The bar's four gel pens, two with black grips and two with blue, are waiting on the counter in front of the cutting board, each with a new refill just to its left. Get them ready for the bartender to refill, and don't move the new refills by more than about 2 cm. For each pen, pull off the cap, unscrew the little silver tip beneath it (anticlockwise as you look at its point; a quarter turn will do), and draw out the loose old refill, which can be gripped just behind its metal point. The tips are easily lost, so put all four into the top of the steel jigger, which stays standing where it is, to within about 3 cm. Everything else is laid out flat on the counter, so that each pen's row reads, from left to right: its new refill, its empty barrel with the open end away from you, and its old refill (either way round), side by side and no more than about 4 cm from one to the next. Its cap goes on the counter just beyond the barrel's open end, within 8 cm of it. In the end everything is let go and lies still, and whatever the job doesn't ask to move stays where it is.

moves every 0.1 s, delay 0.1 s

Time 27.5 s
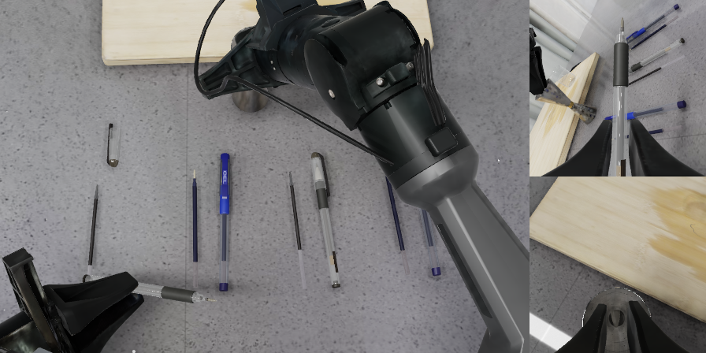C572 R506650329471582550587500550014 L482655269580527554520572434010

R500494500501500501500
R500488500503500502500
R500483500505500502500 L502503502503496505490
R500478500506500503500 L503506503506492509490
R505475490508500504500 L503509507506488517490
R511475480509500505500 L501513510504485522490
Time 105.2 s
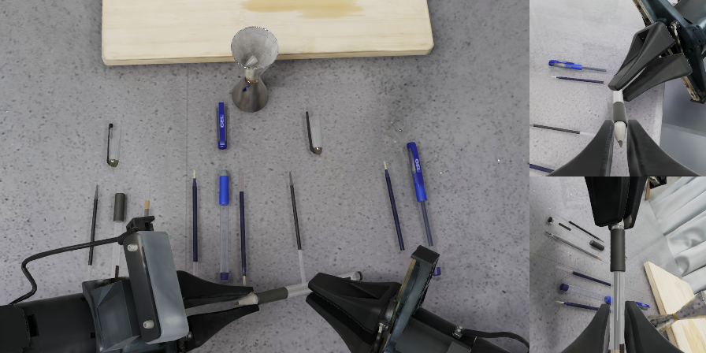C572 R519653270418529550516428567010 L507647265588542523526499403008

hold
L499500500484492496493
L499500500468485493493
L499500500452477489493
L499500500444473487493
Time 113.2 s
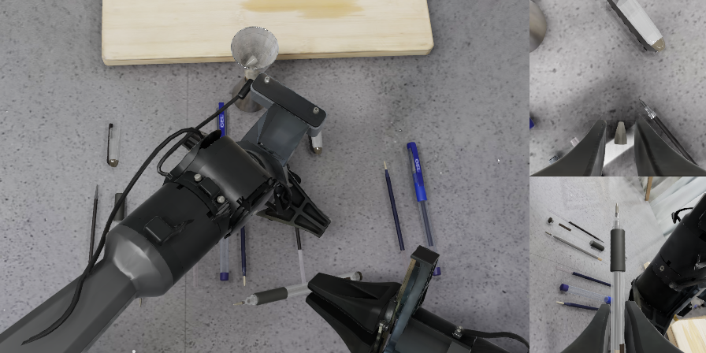C572 R519653270418529550516428567010 L514679303520593532582501443018

L501503500
L500502500
hold
L500501499501500499482
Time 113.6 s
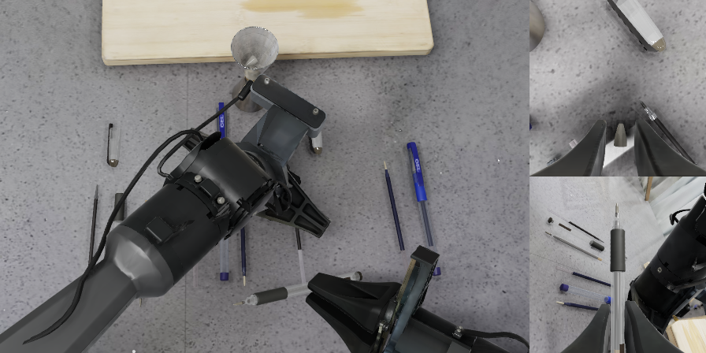C572 R519653270418529550516428567010 L514679303521592532582501443018

L500501500501500499482
L499501499500500500493
L499500499500500500493
L499500499500500501493
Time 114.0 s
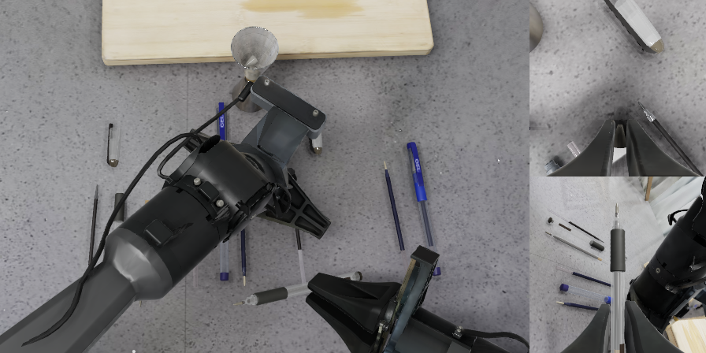C572 R519653270418529550516428567010 L514679303522592533582501443007

hold
hold
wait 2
L499490500
L499480500
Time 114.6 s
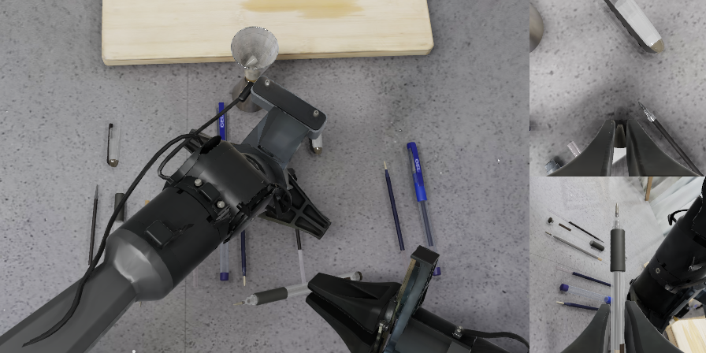C572 R519653270418529550516428567010 L514679303521592533582502443007

L500472501
L503464503
L497457511507500494493
L490453517512500491493
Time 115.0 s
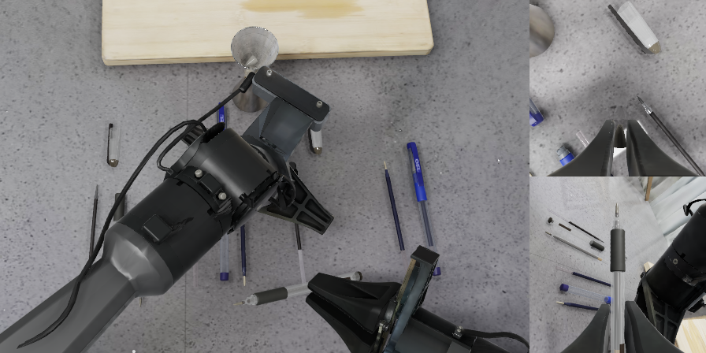C572 R519653270418529550516428567010 L514674303520593532583502444007

L482442526518499486493
L476435534523499483493
L477434538524498482493
L481435539525498482493
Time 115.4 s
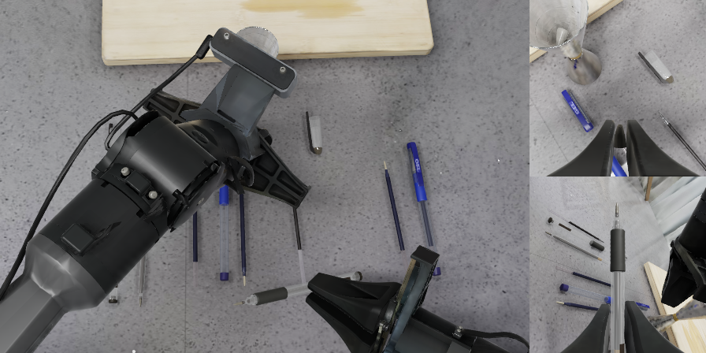C572 R519653270418529550516428567010 L507657310529583548584502445007

L498455540517499487493
L512474540511500492493
L515485530506501495493
L510490518504501497493
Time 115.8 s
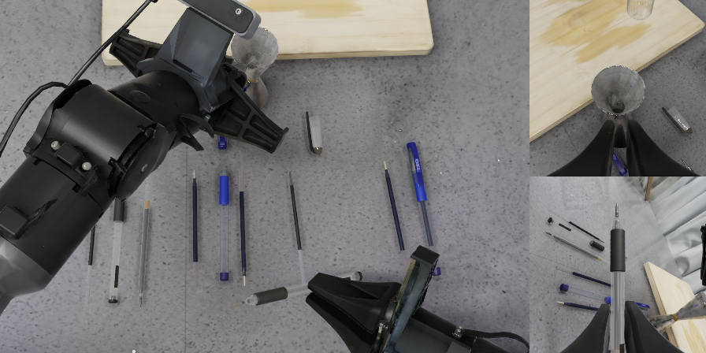C572 R519653270418529550516428567010 L505646321537571560584502447007

L505489510504500497493
L504486508504500496493
L504486508504500496493
L504486508505500496493
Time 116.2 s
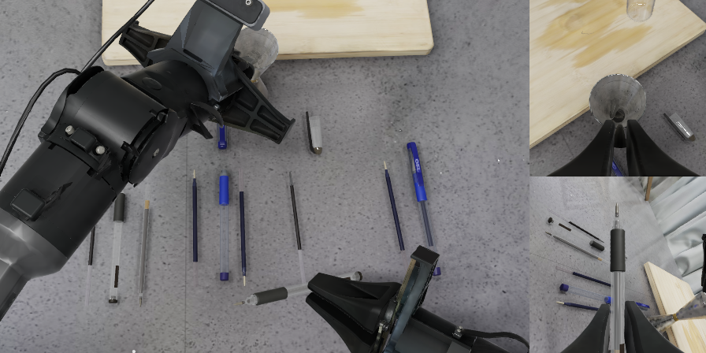C572 R519653270418529550516428567010 L506647322536572559584502446007

L503488507504500497493
L502492505503500497493
L502494504
L501497502
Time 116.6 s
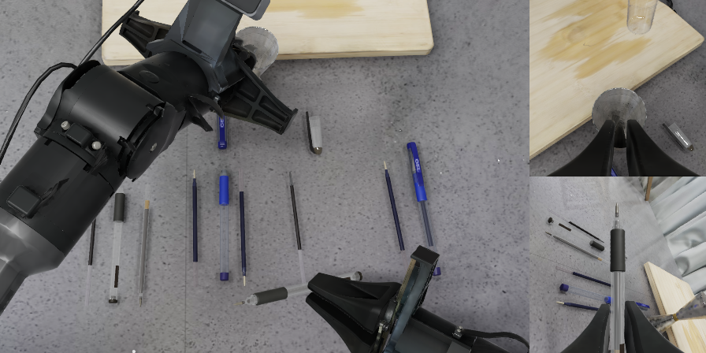C572 R519653270418529550516428567010 L506644324538569561584501446007

hold
hold
hold
hold
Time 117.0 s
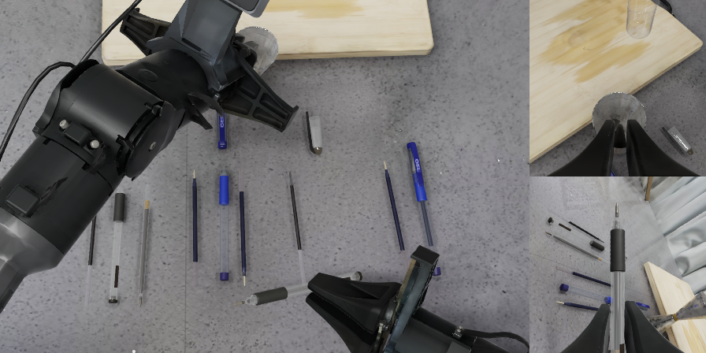C572 R519653270418529550516428567010 L507644324539568562584501446007

L504504507496500503493
L509508514493500505493
L508514512490500507493
L504520507489500508493
L500521501490500507493
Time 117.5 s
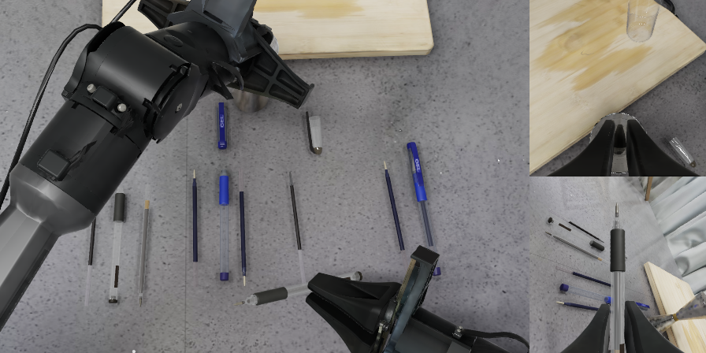C572 R519653270418529550516428567010 L510646329536573558584501446007

L498519499491499506493
L497511497494499504493
L496505496496499503493
L496500496
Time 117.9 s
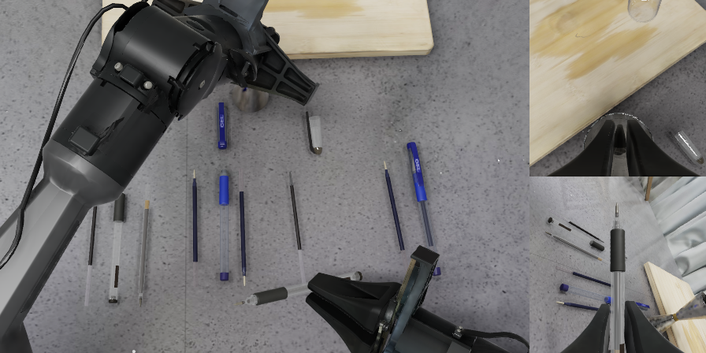C572 R519653270418529550516428567010 L511652331533579552584501446007

L496498496
L496499496498499501514
L496499496498499501507
L497499496
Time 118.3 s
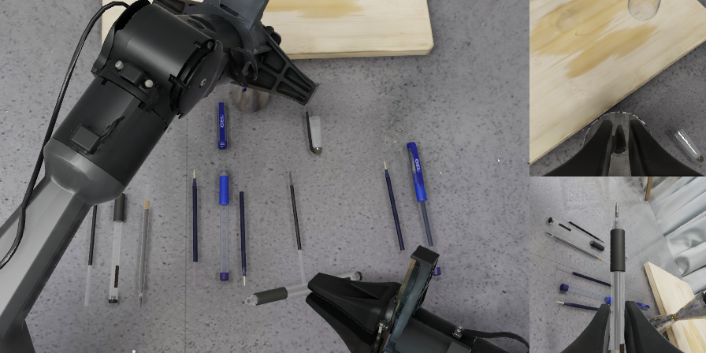C572 R519653270418529550516428567010 L510652330532580551584501446013

L497498497
L498497499
L499497499
R498503502504504495490 L499491499503500499500
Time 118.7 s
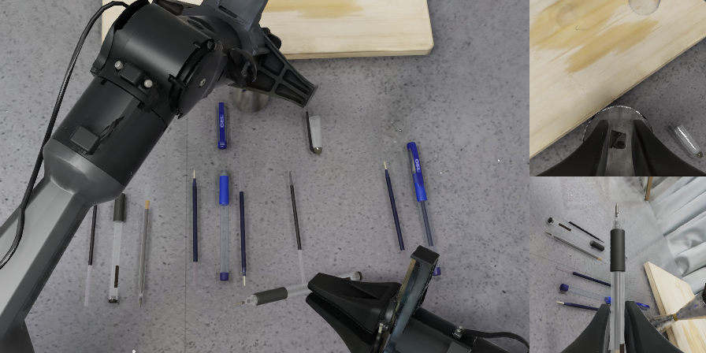C572 R519653270418529550516428567010 L510652330531581550584500446014

R497506504507508491490 L500485500505500497500
R496509508507513484490 L501482501507500496500
R497510511506516480490 L502482502507500495500
R499511512497515477490 L495484492508501495500
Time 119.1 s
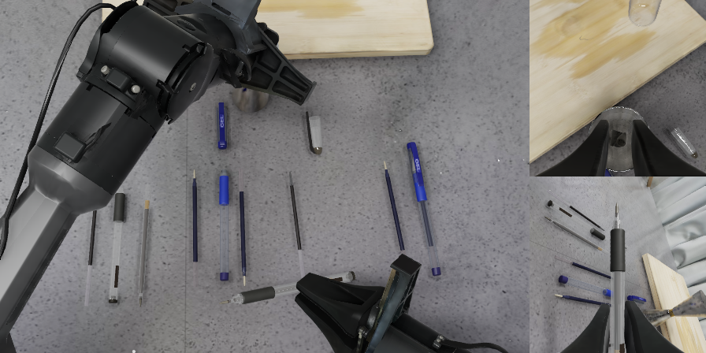C572 R517656270426535558511422561010 L509647329534577554585501447014

R500508513491513476490 L488485481509501494500
R502504513487511483490 L484494470509507498500
R499505507487505488490 L491499480507507500500
R498508505481502489490 L492507477506513503500
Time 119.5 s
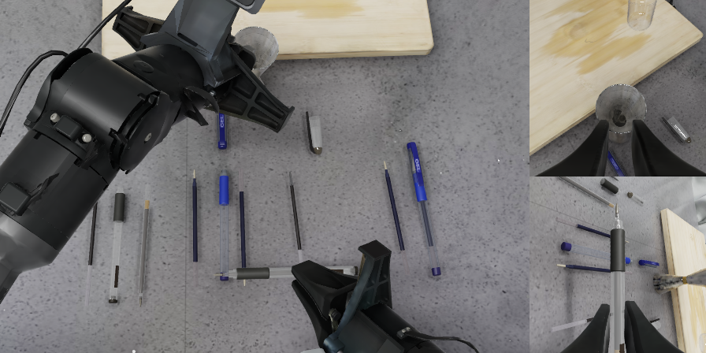C572 R517660274447556564504427568010 L504642322537572559583502445014

R494508503475498491490 L490518468505519507500
R494508503471498494490 L486527457505525511500
R495507503473497498490 L485531453505528513500
R497506502477496500490 L485532452504529513500
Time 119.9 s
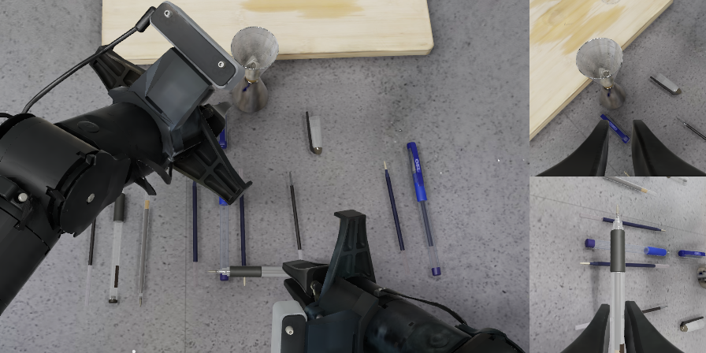C572 R515663275453577543500451587010 L499645308543572554568512428014

R500503501486497500490 L485532452504530513500
R502500500494498500490 L484532451504529513500
R503498499 L484533450504529514505
R503497500 L483534449503529515505
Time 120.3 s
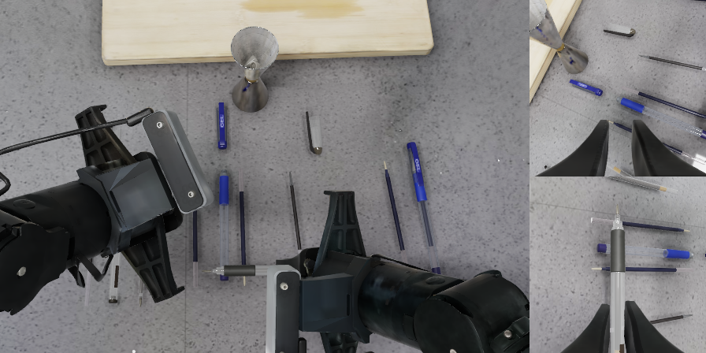C572 R514664276452582530499465594010 L492651290549575544538527411015

R503498499 L488534455502526514500
R503498499 L493533462501524512500
R503498499 L508534478498515507500
R502498500 L522536489496508504500
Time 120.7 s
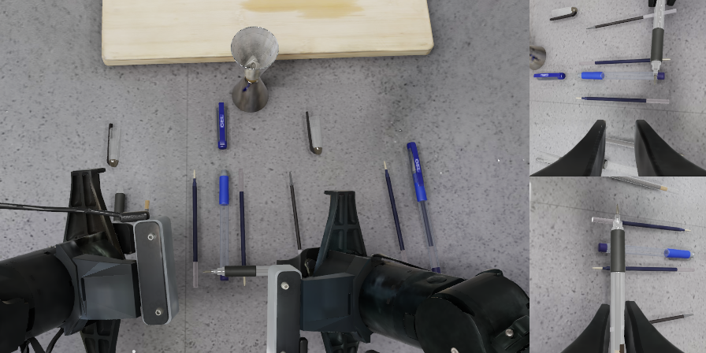C572 R515664275452583529499466594010 L486657277549579537507539408018

R502498500 L521530495495503501500
R502498500 L514527498494500501500
L507524498493499502500
L506523497493499502500
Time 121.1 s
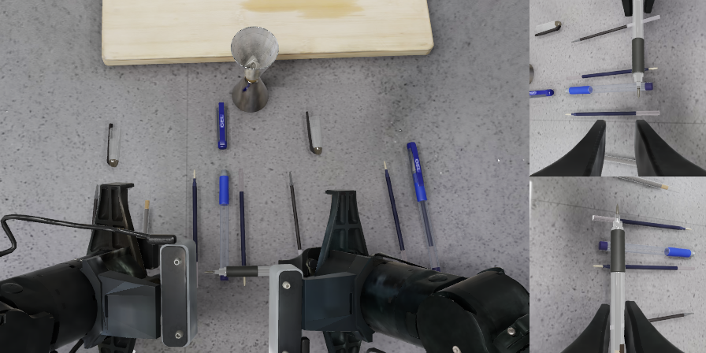C572 R515664275452583529498466594010 L490659275550578536502541409018

L505523498493499502500
L505523498493500502500
L504519498494500501500
L503511497496500500500
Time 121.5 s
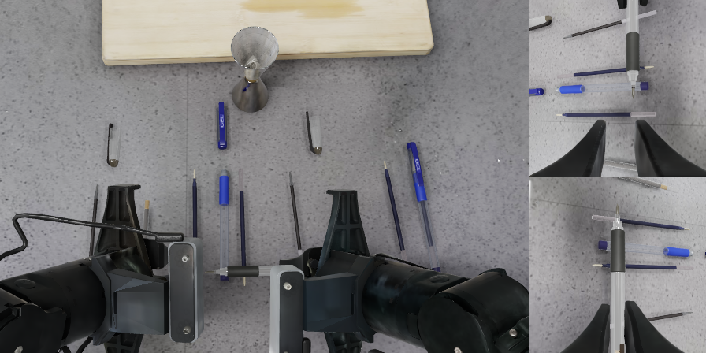C572 R515664275452583529498466594010 L491663275549580534502538407018

L502504498
hold
hold
hold
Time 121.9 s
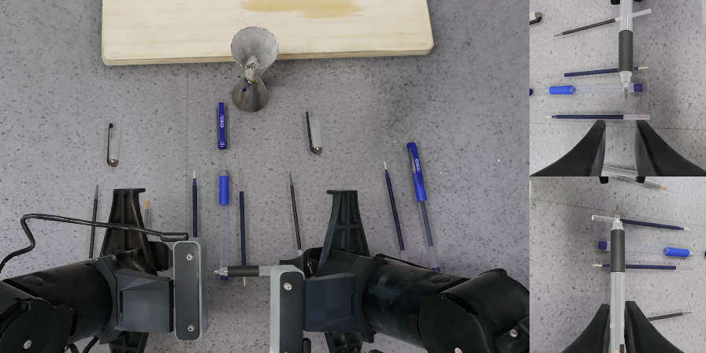C572 R515664275452583529498466594010 L492664275549581532502536407018

L505504500
L510507501
L514509502
L515508503
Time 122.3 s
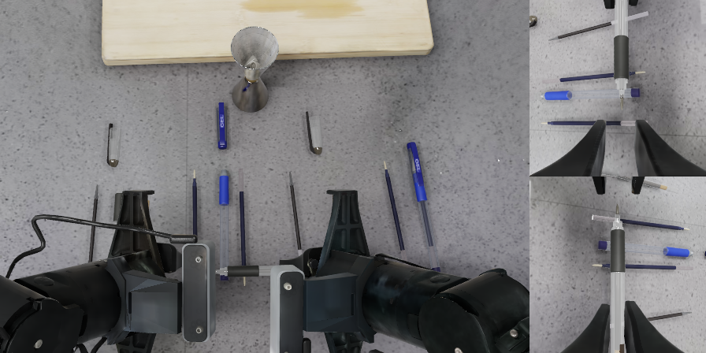C572 R515664275452583529498466594010 L494666275549581531501535406018

L514503503
L512498503
L508494504
L504493505
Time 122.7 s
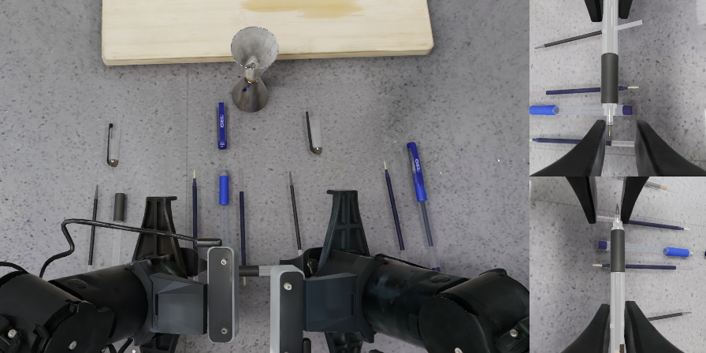C572 R515664275452583529498466594010 L498670274549582530501534406018

L502493505
L501493505
L501493505
L501493504
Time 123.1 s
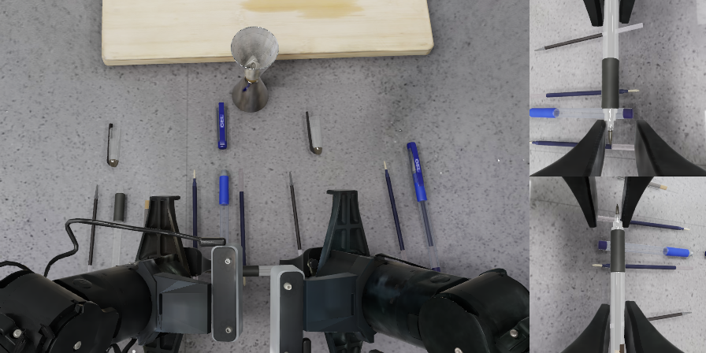C572 R515664275452583529498466594010 L498669274549582530501534406018

L501494503502499499481
L501496502501499499481
L501497501501499499495
L500498500
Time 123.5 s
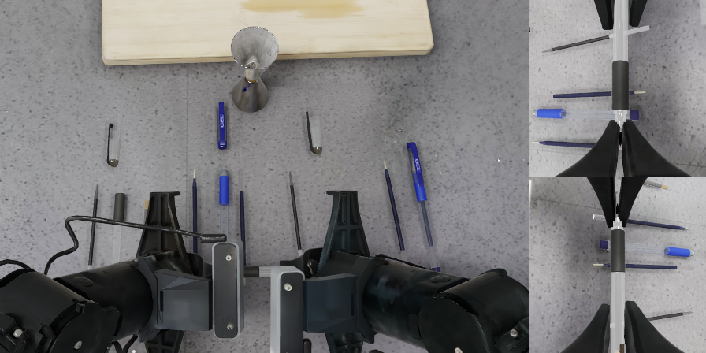C572 R515664275452583529498466594010 L498669275549581531502535406001

L500498500
L500498500
L500498501
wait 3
R509501500 L489501501
R519501499499500500490 L478503501
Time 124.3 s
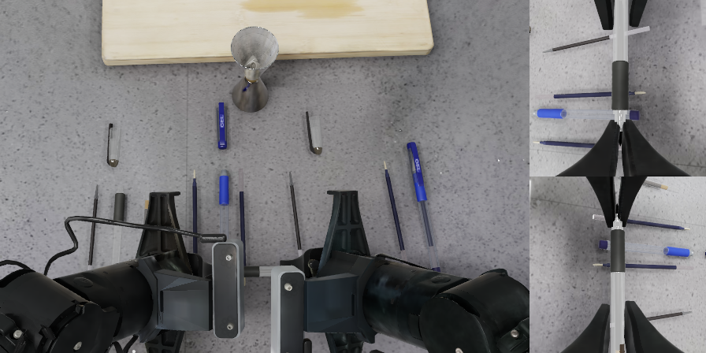C572 R515664275452583529498465594010 L498668275549581532502535406001

R528503498 L469505499499500501499
R531505496497499499490 L465508497497501502499
R529506494496499500490 L465509495496501502499
R528506492496498500490 L465510494496501501499
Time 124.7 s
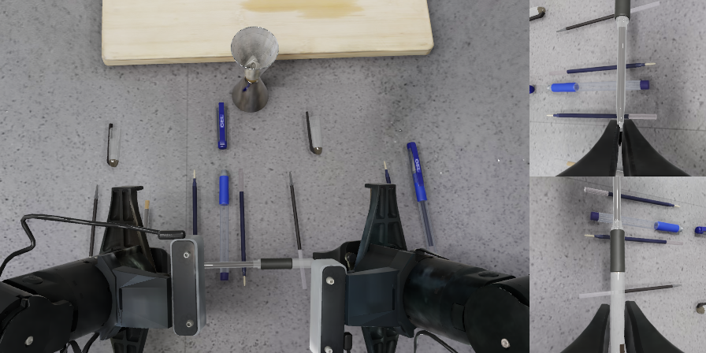C572 R524663277453582531499464593010 L490667277550580535504538408001

R516506494495505502490 L467508493496502501499
R506506497494512503490 L468507493496502501499
R499506501492521505490 L469506492495502501499
R497506506492528506490 L470506490495502501499
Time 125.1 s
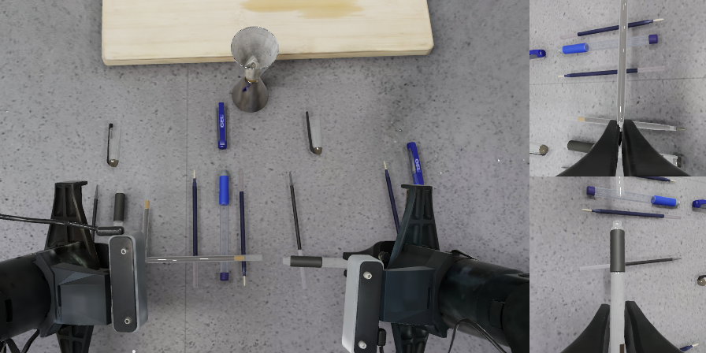C572 R530663277455583534510467594010 L477666278549579537505540408001

R497506508493531506490 L481508489494502501499
R497506510493532506490 L492510489493503500499
R498505511494532506490 L499511489493503500499
R498505512494531506490 L501511489493502500499
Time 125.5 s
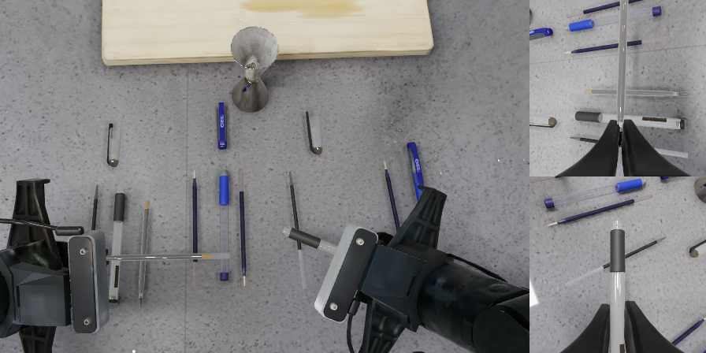C572 R529664280463583542545476586010 L472665278548579538504541409001

R497505514495531506490 L501511489493502499499
R496503515496531506490 L501511489493502499499
R496502516496531506490 L501510491494502500499
R497502516496531506490 L501507494495501500499
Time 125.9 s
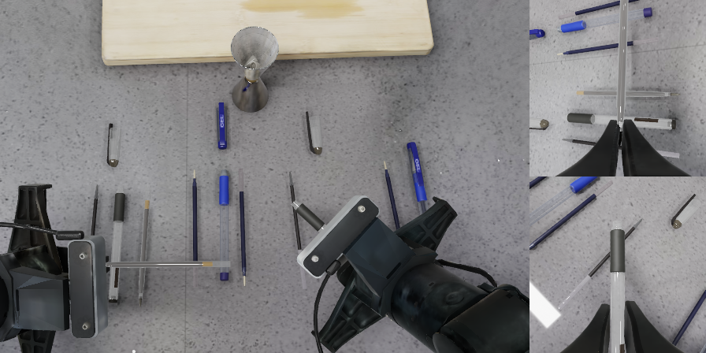C572 R528665282473584547571485569010 L472666276549580535503539408001

R499503513496531505490 L500505497497500500499
R500504511496530504490 L500504498
R501504510495530504490 L500502499
R501504509495530504490
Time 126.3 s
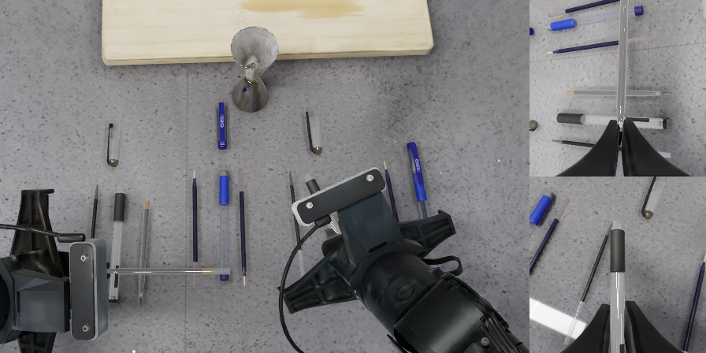C572 R527665286484585550592495539010 L472667275549581532502536407001

R500512510496524502490
R499519510497517500490
R499525508499508499490
R500527505500502498490
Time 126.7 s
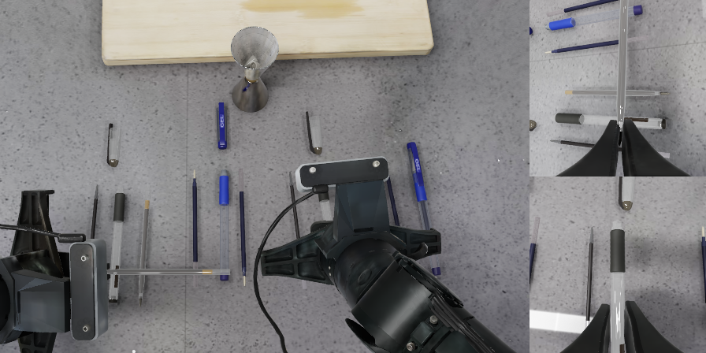C572 R526669288493588547599502511010 L472667275549581532502536407001

R500523504
R500520502501498497490
R501512502501498497490
R502507502502497496490
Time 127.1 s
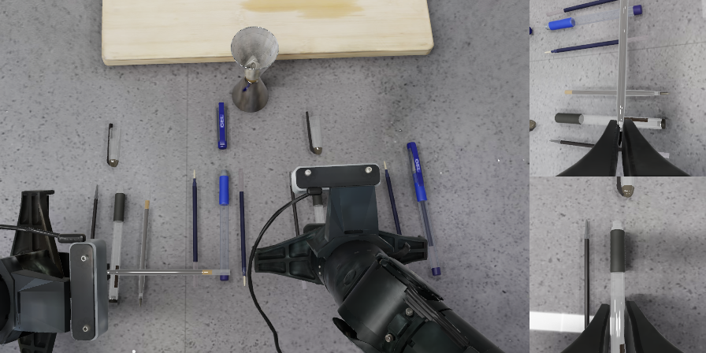C572 R525676289492588546600504508010 L472667275549581532502536407001

R503504501502497496490
R503503501502497496490
R503503501501497496490
R503503501501496495490
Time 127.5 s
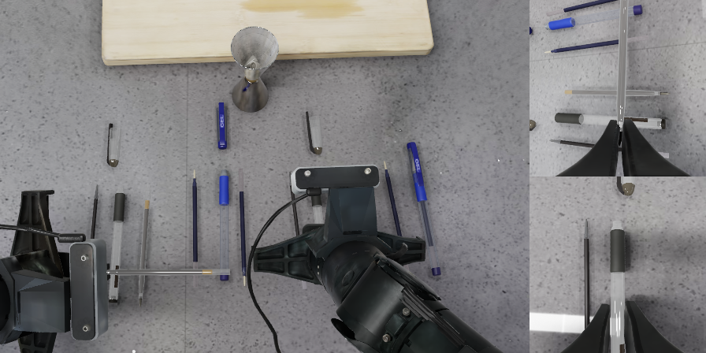C572 R525677289492588546600505508010 L472667275549581532502535407001

R503502501501497496490
R502502500501498497490
R502501500
hold
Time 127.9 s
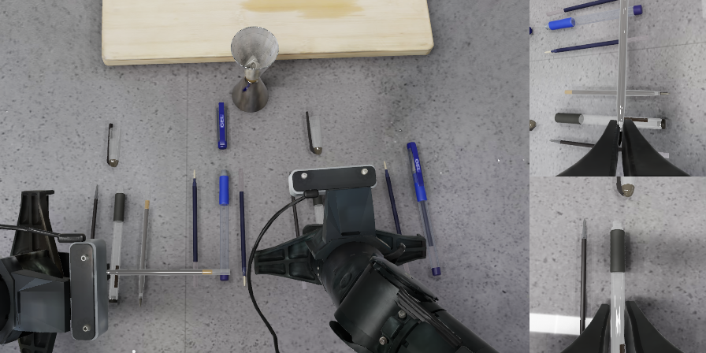C572 R525677289494588547599501510010 L472667275549581532502535407001

hold
hold
R500500500500500500514
R500500500500500500508 L500500501
R500498500500500500505
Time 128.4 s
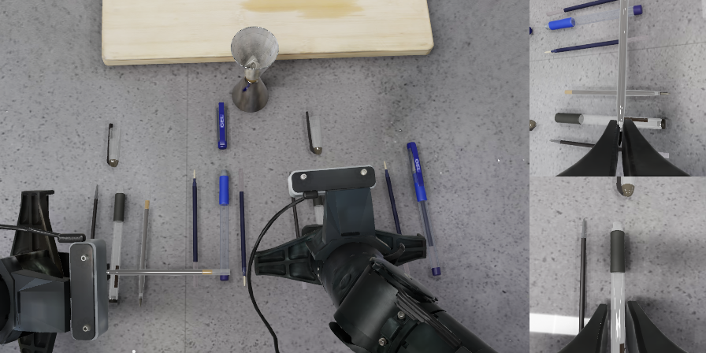C572 R525677289494588547599501511016 L472667275549581532502535407001

R500497500
R500491500
R500484500
R500474500 L509499501498493498499
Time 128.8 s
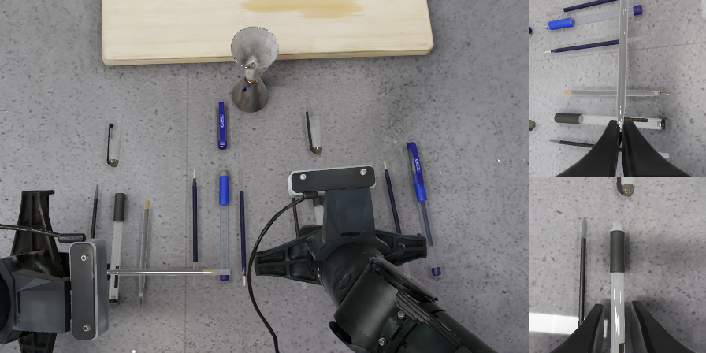C572 R526677289495588547599500511018 L472667275549581532502535406001

R500466500 L519498502496486496499
R517464495502502501500 L528497503495479494499
R533466489504503501500 L533496504494476493499
R553476484505505501500 L534494506495475492499
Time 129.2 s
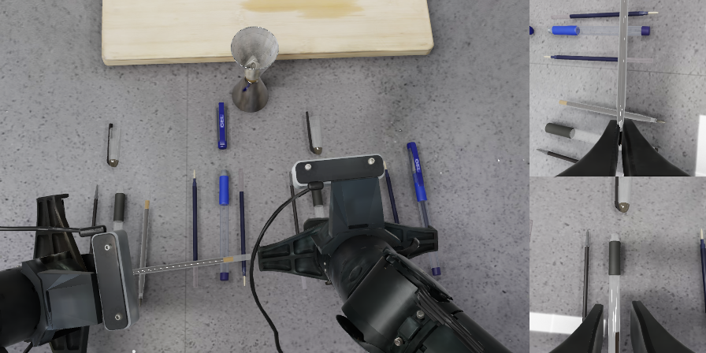C572 R527668289495587548599500511018 L479668275548581534519529406001

R566487480505506500500 L535491507496475492499
R570492478505506500506 L535488508497475492499
R568492479507505501506 L535486509498476491499
R566491480508505502505 L536485510499476490499
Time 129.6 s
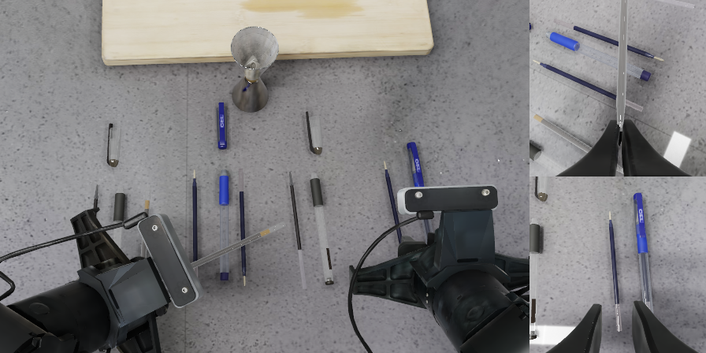C572 R550663282499585553600498505022 L490669275541582538548516414001

R565492481508504502500 L538484509499476490499
R556493484508503502500 L541483509499475489499
R547493487507502501500 L542482509499474489499
R526494495506501501500 L541481508498474489499
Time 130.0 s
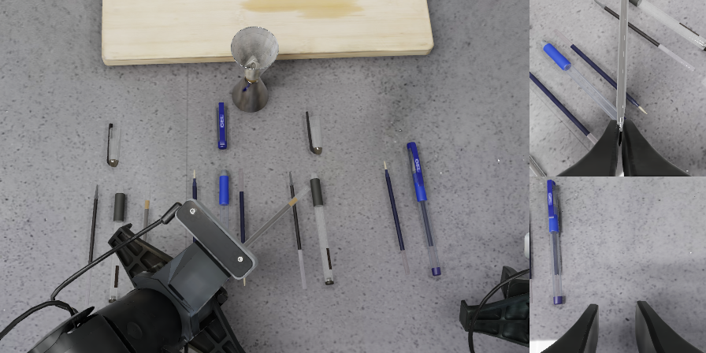C572 R572661274502581559600499499025 L502668276535583544573504432001

R509496502504500502500 L541480508498473489499
R500497506503501503500 L540479507498473489499
R499498507503502504500 L540478507498473490499
R498498506502502504500 L538477508498473490499
